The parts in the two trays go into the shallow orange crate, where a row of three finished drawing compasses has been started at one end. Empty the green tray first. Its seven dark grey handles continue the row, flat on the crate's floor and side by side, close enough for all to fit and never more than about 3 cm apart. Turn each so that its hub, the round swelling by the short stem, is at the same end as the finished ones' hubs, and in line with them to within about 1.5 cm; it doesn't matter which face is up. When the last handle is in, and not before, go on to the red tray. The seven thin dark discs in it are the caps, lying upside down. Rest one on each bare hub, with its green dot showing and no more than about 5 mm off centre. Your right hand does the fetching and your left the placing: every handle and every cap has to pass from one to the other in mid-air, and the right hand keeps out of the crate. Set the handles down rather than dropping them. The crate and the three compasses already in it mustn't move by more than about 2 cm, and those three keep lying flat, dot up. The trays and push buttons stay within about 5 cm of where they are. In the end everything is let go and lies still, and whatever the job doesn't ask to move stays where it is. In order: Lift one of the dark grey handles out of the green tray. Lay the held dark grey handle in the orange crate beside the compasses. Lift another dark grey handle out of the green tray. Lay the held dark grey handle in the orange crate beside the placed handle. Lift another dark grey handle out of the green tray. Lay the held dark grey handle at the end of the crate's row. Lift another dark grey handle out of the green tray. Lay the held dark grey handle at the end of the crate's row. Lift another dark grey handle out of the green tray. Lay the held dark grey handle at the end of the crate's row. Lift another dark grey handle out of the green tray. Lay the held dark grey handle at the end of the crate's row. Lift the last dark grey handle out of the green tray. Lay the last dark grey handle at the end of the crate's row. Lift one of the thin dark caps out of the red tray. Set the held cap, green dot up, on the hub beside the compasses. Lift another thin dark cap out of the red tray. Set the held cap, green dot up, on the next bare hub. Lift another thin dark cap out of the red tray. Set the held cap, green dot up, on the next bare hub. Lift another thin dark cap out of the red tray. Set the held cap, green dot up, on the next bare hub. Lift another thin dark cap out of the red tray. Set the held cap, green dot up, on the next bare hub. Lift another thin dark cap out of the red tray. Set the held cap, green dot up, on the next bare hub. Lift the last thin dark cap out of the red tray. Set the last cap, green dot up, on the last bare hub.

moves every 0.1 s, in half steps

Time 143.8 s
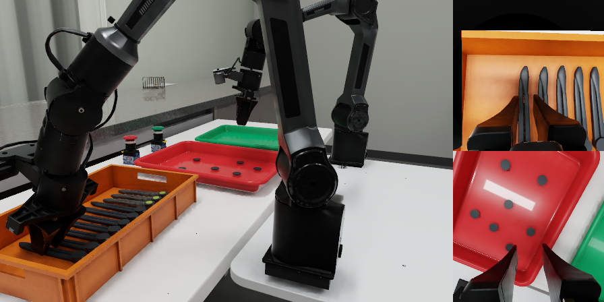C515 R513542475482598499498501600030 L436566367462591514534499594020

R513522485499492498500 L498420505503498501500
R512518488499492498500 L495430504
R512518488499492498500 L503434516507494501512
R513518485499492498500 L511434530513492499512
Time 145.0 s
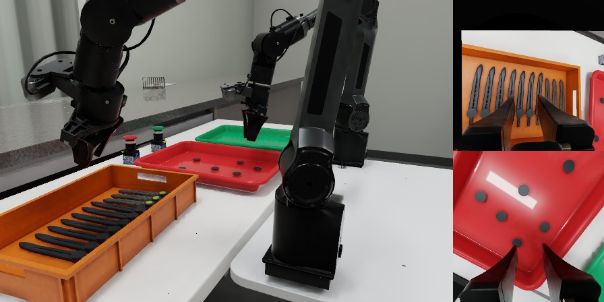C515 R518551468484599497485500599030 L448537387464587534525473593032

R520524480497488499500 L552472578532496493500
R520524480497490499500 L552470580532496493500
R519526483498490496500 L554470579532496493500
R517524484498492496500 L553472575532496493500
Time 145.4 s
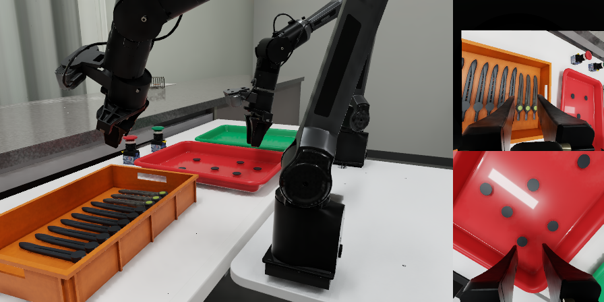C515 R520553466484599496480501598030 L457532398464581547523460588032

R516524486499492498500 L547474567530496493500
R516524491498494496500 L535480555524496494500
R515522494500494496500 L525484546519496494500
R513520494500494496500 L519486538517496495500
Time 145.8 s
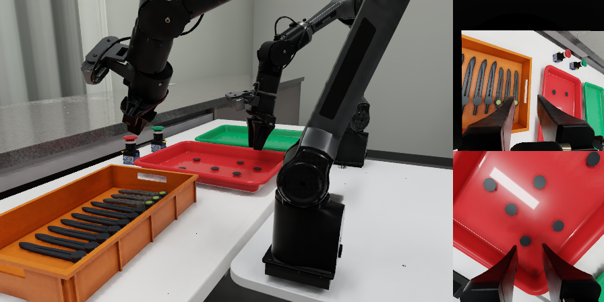C515 R521555464484599495477501597030 L464528405465576555523450584032

R513520494500496496500 L516488532517496495500
R512520497 L513490529515496494500
R512518497 L509494526513498494500
R512518497500496496500 L509496525510498493500
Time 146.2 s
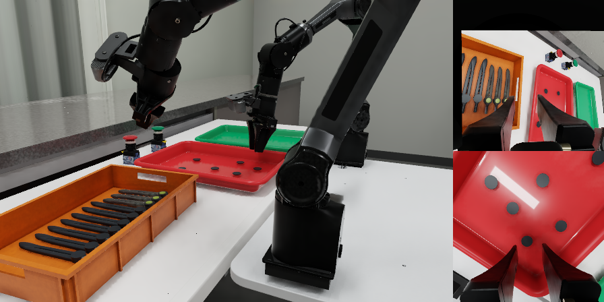C515 R522556464484599495476501597030 L467526408465573559523446581032

R512518497 L509496525510498493500
R510518498 L509494525510498493500
R510516498 L506496524512496493500
R511514500 L502498519510496493500
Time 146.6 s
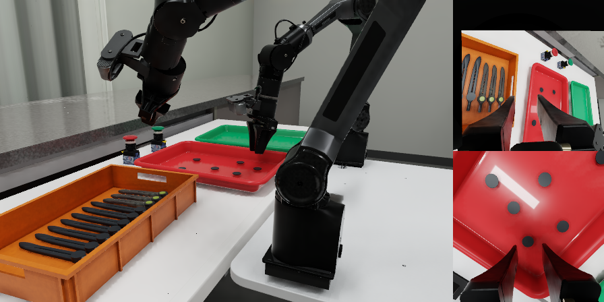C515 R522557463484599495475501597030 L468525410466571561523443579032

R511512500 L498500516508496494500
R511512500 L497502512507496495500
R511512500 L497502512505498496500
R509510500 L497504512504498494500
